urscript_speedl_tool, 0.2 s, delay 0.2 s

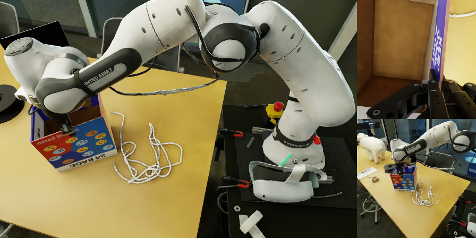R -368 662 471, 1 100 0, 47 0 -88, 6. Camera 839, 0 78 62, 100 0 0

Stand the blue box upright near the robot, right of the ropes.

speedl(in_tool([0.000, 0.000, 0.000, 0.00, 0.00, 0.00]), a=5)
rq_move(254)
